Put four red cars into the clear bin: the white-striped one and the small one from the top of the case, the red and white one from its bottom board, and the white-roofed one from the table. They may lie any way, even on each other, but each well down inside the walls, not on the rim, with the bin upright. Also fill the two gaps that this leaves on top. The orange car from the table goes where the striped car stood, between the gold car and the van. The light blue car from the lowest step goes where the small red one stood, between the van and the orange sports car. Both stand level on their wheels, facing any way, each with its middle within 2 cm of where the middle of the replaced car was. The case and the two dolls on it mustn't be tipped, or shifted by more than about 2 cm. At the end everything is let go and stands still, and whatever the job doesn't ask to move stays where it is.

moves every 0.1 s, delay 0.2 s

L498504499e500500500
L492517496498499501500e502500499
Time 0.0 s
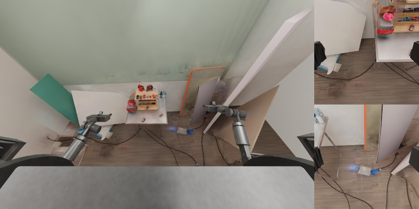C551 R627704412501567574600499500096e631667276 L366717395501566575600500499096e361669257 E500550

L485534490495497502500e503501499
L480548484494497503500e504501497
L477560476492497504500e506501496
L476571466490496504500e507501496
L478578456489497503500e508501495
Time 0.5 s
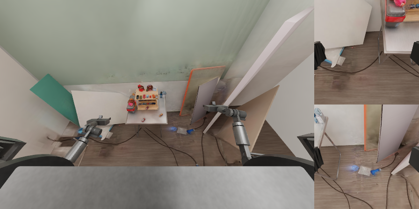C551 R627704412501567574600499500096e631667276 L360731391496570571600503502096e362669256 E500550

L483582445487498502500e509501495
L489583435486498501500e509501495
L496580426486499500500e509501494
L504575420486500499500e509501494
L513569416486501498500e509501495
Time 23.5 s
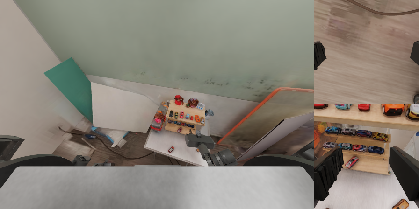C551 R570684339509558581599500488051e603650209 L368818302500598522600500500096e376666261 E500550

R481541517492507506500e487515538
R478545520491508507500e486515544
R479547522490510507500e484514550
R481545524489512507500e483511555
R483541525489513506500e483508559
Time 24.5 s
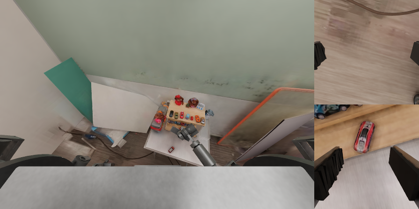C550 R554728358521586547584509446051e588659258 L368818302500598522600500500096e376666261 E500550

R504505517494512499500e490489541
R505502513495511498500e492489534
R503499510498508499500e495492524
R502499506499504500500e498496512
R501500502e499498505
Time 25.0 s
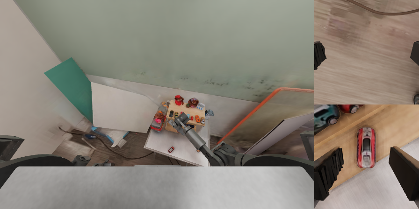C550 R555732366532590530568500427051e582653281 L368818302500598522600500500096e376666261 E500550

hold
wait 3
R501506500
R501512500
R501514500500499500500
R501513500
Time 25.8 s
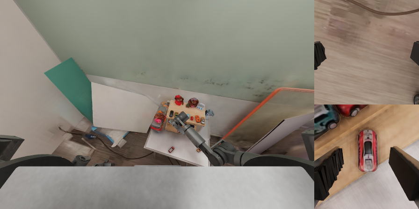C550 R556734367533590529566500425051e582653284 L368818302500598522600500500096e376666261 E500550

R502513499500499499500
R501514499
R501511500500499500500
R501504500500499500495
R500501500500499500495
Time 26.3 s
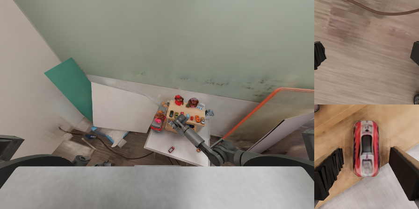C550 R556741367533590529568500426051e583652285 L368818302500598522600500500096e376666261 E500550

R500501500500500500493
R500500500500500500493
R500500500500500500493
R500501499500500500493
R500500500500500500493
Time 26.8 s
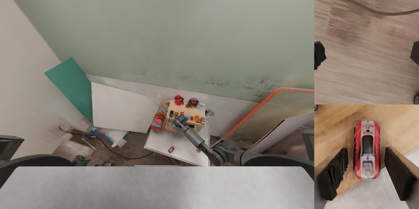C550 R556741367532590530568500427039e583653285 L368818302500598522600500500096e376666261 E500550

R500500500500500500493
R500500500500500500493
R500501500500500500493
R500501500500500500493
R500500500500500500495
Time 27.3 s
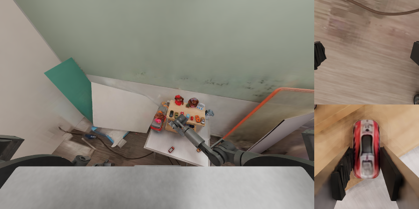C550 R557742367532590530568500427029e583653285 L368818302500598522600500500096e376666261 E500550

R500500500500500500506
R500499500
R500497500
R499494497
R498492493
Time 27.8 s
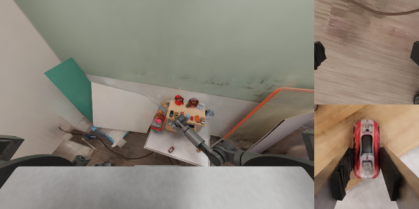C550 R557741367532590530568500427029e583653284 L368818302500598522600500500096e376666261 E500550

R497482489500498500500
R497472487499496500500
R498482490499491501500
R499493495498485501500
R502497495497484500500
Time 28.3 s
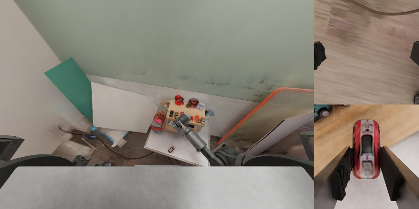C550 R555732362531590531572499431029e584655278 L368818302500598522600500500096e376666261 E500550

R503497495498485501500
R503497496498484501500
R504497497498484500500
R505497497498485500500
R505497497498484501500e524507499
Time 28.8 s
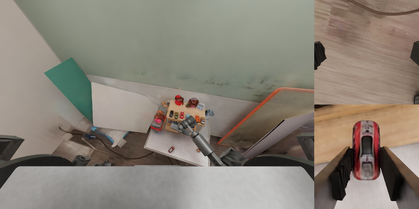C550 R556729360519592534590498456029e593660272 L368818302500598522600500500096e376666261 E500550

R503499498499491501500e516505501
R503501500
hold
hold
R503501498e502501500
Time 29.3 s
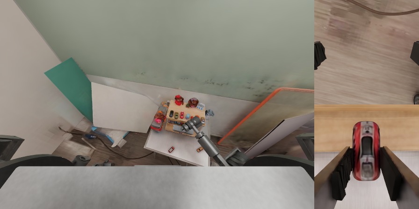C550 R557728359512593535596498472029e602662271 L368818302500598522600500500096e376666261 E500550

R512503494497497500500e511503498
R523505488494493500500e522505496
R532505483493490501500e534506493
R539504478491487501500e543506491
R543500474491484501500e549504490
R544494471492481502500e555502487
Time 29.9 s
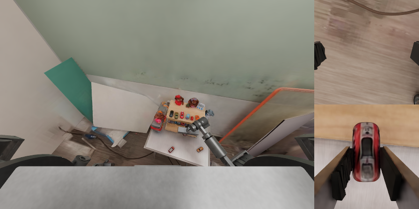C550 R568730352506596527599498486029e613664269 L368818302500598522600500500096e376666261 E500550

R544488468493478503500e557498486
R542483466494476503500e557494485
R539480465495475502500e555491487
R534478466496475502500e551488488
R529478468497476502500e545487490
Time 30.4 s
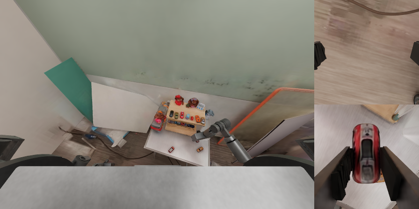C551 R589723334493599512596504528029e642663262 L368818302500598522600500500096e376666261 E500550

R523480472498480502500e537488492
R517485478498485501500e526490494
R510492487499491500500e515494497
R503497496e506498499
hold
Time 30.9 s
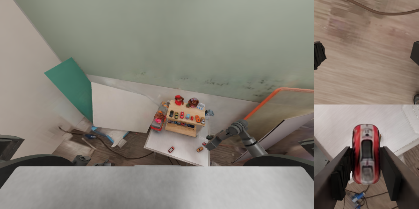C551 R601713320486599503579509560029e661657258 L368818302500598521600500500096e376666261 E500550

hold
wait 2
R501502502500499500500e501500502
R503505509500495501500e501500507
R505508516499490501500e501499514
R508510523499487501500e502499520
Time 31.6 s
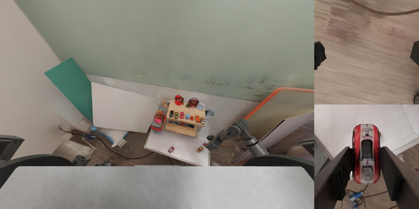C551 R602713319486599502576510564029e663656259 L368818302500598522600500500096e376666261 E500550

R510511530500485503500e503497523
R512511533500484504500e504496526
R514510535500484503500e503495528
R515508537501485504500e503494528
R515506536502486505500e504494525
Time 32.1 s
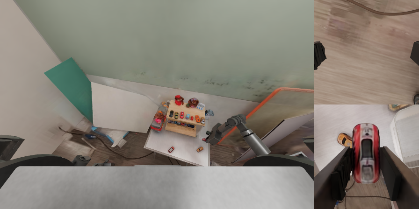C551 R607718334481598496554514583029e665655270 L368818302500598522600500500096e376666261 E500550

R516505533502488504500e504494522
R514503528502490504500e503494519
R510501521502493503500e503495513
R506500512501496502500e502497508
R503500505e501499502
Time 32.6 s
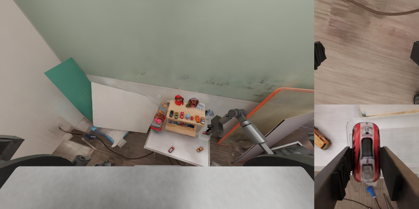C550 R615721351474596494532514594029e666652282 L368818302500598522600500500096e376666261 E500550

hold
hold
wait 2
R500506500
R500512500
R500514499
